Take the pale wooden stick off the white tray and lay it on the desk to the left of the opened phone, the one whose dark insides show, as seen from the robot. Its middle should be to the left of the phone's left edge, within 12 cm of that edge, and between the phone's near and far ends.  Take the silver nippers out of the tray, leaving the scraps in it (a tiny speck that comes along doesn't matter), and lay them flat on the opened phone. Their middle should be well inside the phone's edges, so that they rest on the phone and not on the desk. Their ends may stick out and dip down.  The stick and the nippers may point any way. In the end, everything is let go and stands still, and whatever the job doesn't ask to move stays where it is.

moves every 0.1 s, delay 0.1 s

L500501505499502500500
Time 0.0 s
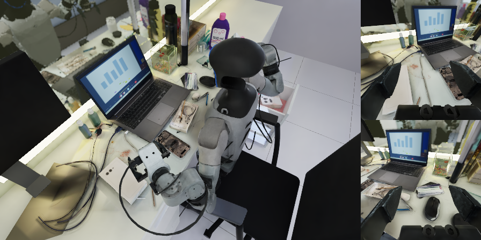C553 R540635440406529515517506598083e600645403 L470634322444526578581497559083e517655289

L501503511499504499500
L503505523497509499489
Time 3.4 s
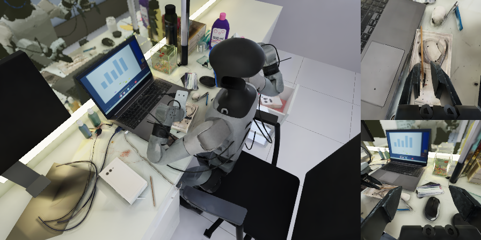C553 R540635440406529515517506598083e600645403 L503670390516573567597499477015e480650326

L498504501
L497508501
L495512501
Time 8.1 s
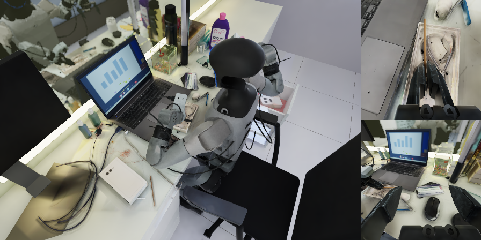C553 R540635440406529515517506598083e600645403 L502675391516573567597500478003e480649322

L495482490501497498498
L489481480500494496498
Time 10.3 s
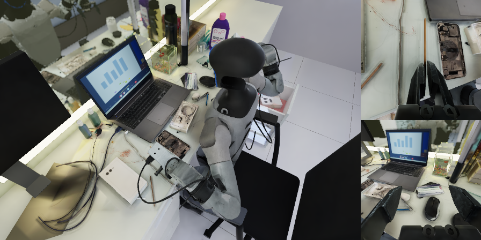C553 R540635440406529515517506598083e600645403 L484673332468577556565475572003e530641281

L503513496
L504508497498500497498
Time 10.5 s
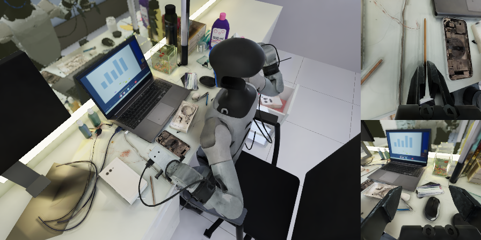C553 R540635440406529515517506598083e600645403 L484676331468578554564475573003e532641282

L504506496
L504505496
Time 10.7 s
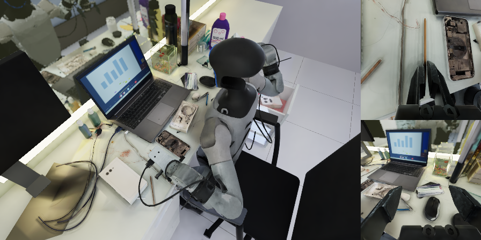C553 R540635440406529515517506598083e600645403 L484676331468578555564475573003e531641282

L504505496
L504505496
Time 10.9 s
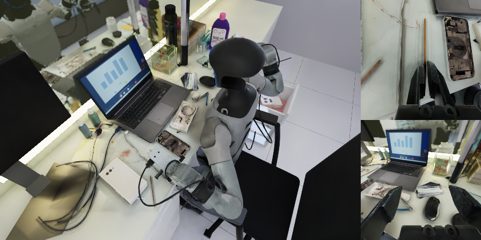C553 R540635440406529515517506598083e600645403 L484677331469578555564475573003e531641282

L503504497
L502502497
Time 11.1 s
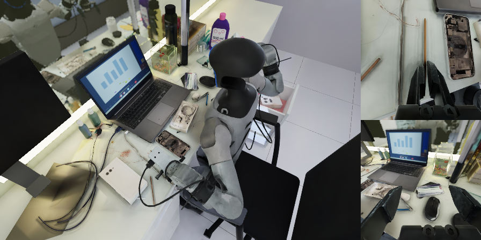C553 R540635440406529515517506598083e600645403 L484677331469579554563475573003e532641281

L502501499
hold
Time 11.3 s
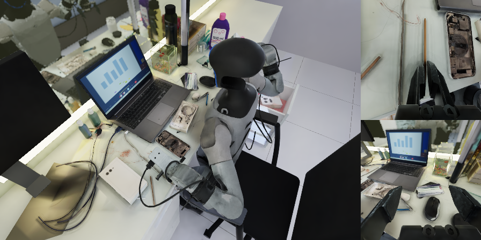C553 R540635440406529515517506598083e600645403 L485678330470579554563474573003e532641281

hold
hold
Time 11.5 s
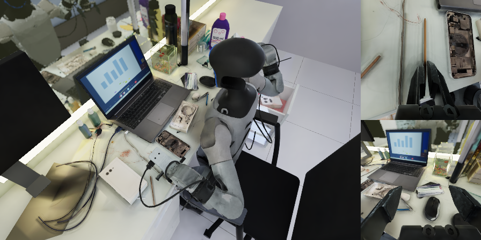C553 R540635440406529515517506598083e600645403 L485678330470579553563475574003e532640281

hold
L500500500500500500514
L500499500500500500512
L500499500500500500508
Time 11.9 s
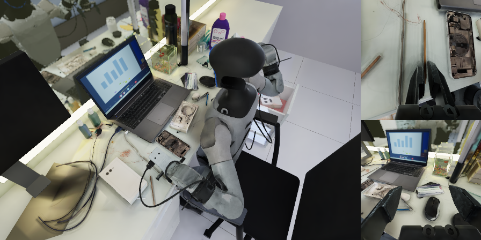C553 R540635440406529515517506598083e600645403 L485678330470579553563475574009e532640281

hold
hold
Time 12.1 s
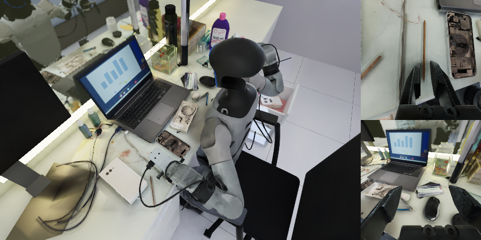C553 R540635440406529515517506598083e600645403 L485678330469579553563475574013e532640281

hold
L500494500
L500488500
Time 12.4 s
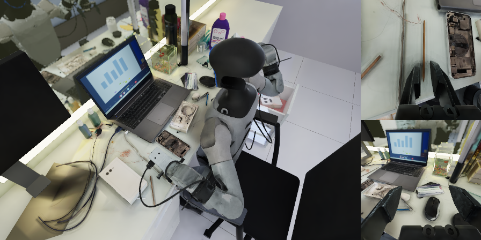C553 R540635440406529515517506598083e600645403 L485677330470579553563475574013e532640281

L499480509503504501500
L497475519506508502500
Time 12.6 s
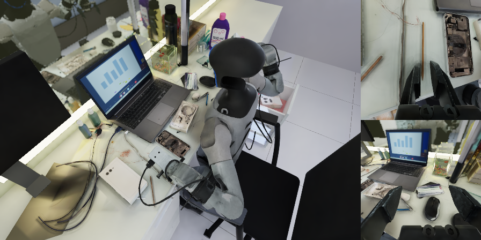C553 R540635440406529515517506598083e600645403 L485675331470579553564475573013e531638281

L495480532510514503500
L493487542513517504500
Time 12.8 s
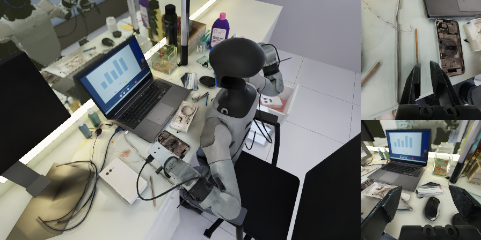C553 R540635440406529515517506598083e600645403 L485671334473577557569474568013e527637280

L496495547513520503505
L499499546510521502505e460502507
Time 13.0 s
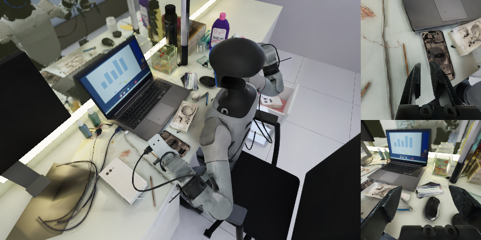C553 R540635440406529515517506598083e600645403 L484668344480570569579470553015e520638281

L504501546508523501505e458497509
L506501545507524501500
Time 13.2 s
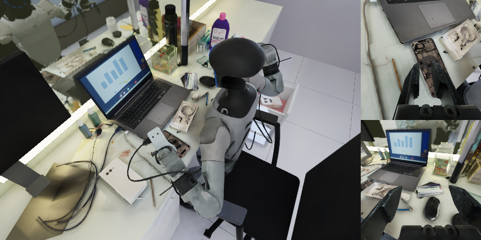C553 R540635440406529515517506598083e600645403 L484668350487567573585469544018e514638282

L510501542506523502500
L514502539503523503500
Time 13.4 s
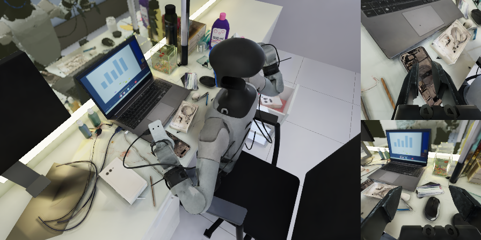C553 R540635440406529515517506598083e600645403 L485667358497564577591469529019e506637284

L520503534501522505500
L523504530499522506500
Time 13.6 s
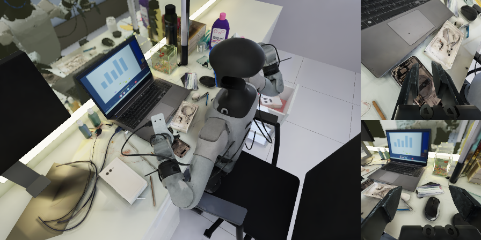C553 R540635440406529515517506598083e600645403 L488666365506562578595472515019e499637288

L528507525496521508500
L531507523494522510500
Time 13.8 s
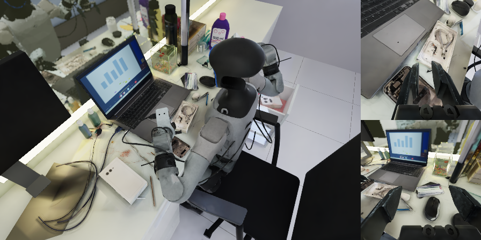C553 R540635440406529515517506598083e600645403 L491666371513562578597477502019e493637292

L535509518493521512500
L537508514492519513500
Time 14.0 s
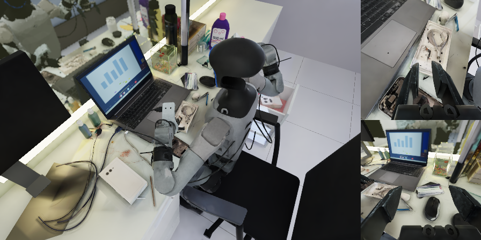C553 R540635440406529515517506598083e600645403 L496666375518564575598485490019e488639298

L531510513493515512500
L525510514494511510500
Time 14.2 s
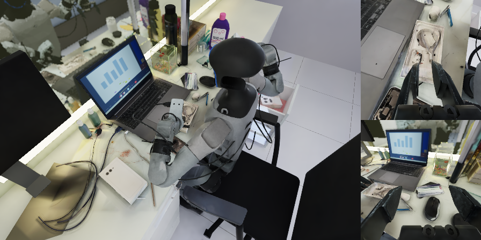C553 R540635440406529515517506598083e600645403 L503667378521568570597492479019e483641305

L515511513495506506500
L509509513496503503500
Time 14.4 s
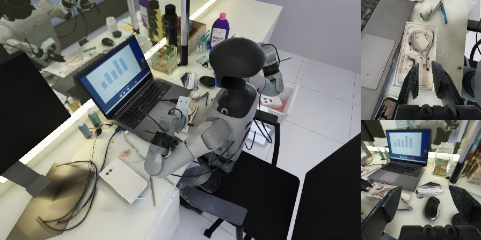C553 R540635440406529515517506598083e600645403 L507668381522571567596497472019e480642312

L502506508497500502500
L499502505
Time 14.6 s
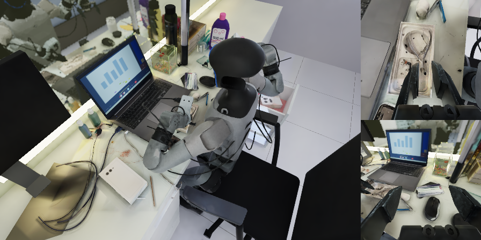C553 R540635440406529515517506598083e600645403 L509670383522573565596497471019e479643317

L498499502
L499497503
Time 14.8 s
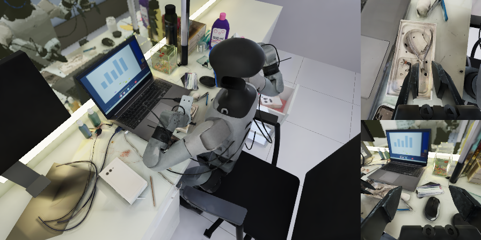C553 R540635440406529515517506598083e600645403 L509671383521574564596497472019e478643318

L499497504
L499497504
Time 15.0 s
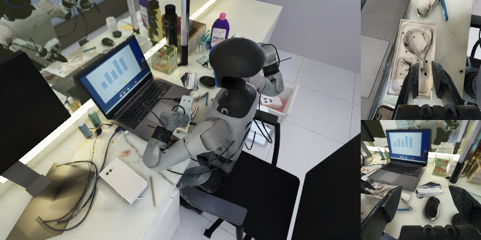C553 R540635440406529515517506598083e600645403 L509671383521574564596497472019e478643318

L499498503
L499498501
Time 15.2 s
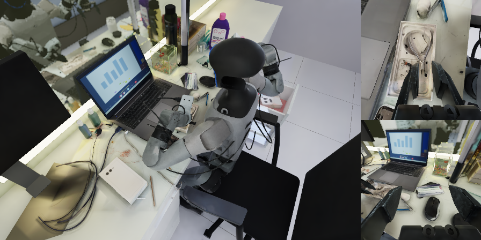C553 R540635440406529515517506598083e600645403 L509671383521574564596498471019e478643318

L499499501
hold
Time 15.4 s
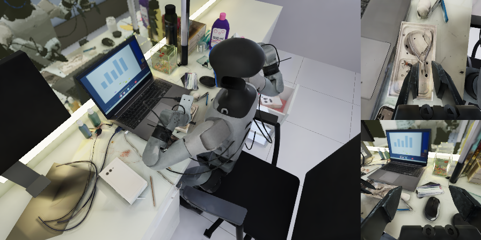C553 R540635440406529515517506598083e600645403 L509670384521574565596498471019e478643318

hold
L499503501
L499507502
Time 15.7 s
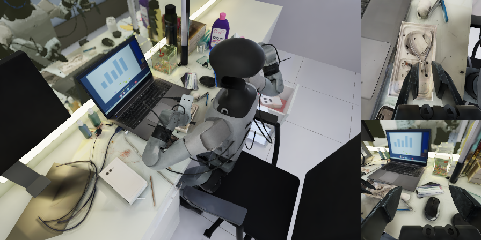C553 R540635440406529515517506598083e600645403 L509670384521573565596498471019e478643318

L498510502
L498511501
